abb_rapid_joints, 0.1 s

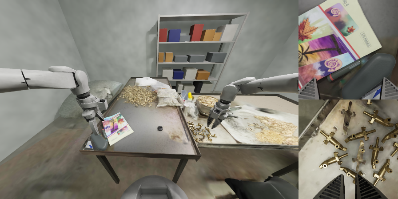R joints 57 -56 -143 -61 6 39 54, 517 -470 1, 0 0 -100, 80 61 0, 19. L joints -82 75 141 -117 -19 43 -71, 441 365 106, 0 -2 -100, -99 -15 0, 110. Base. Camera 49 25 573, 84 0 -54, 0 -100 -1
T_ROB_R: MoveAbsJ [57.4,-56.0,-143.4,-60.9,6.2,38.7,54.2], vmax, fine, tool0;
T_ROB_R: g_MoveTo 19.5;
T_ROB_L: MoveAbsJ [-82.1,75.2,141.1,-116.9,-18.7,43.2,-70.6], vmax, fine, tool0;
T_ROB_L: g_MoveTo 110.0;
Set_base [0.0,0.0,0.0];

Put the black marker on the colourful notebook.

T_ROB_R: MoveAbsJ [63.9,-58.5,-144.1,-66.5,10.1,32.7,61.3], vmax, fine, tool0;
T_ROB_R: g_MoveTo 50.0;
T_ROB_L: MoveAbsJ [-76.8,71.5,136.4,-114.6,-30.8,57.0,-60.4], vmax, fine, tool0;
T_ROB_L: g_MoveTo 109.6;
